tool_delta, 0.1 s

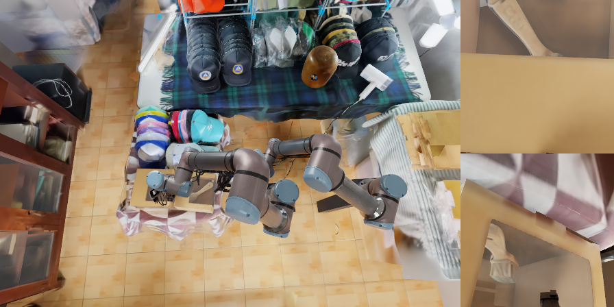R -80 1368 230, -73 43 -53, 58 0 -81, 0. L -304 1355 225, 7 100 -1, -5 0 -100, 0. Camera 1456, 0 95 31, 100 0 0

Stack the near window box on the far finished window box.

R500499500500500500501 L500500500500500500500
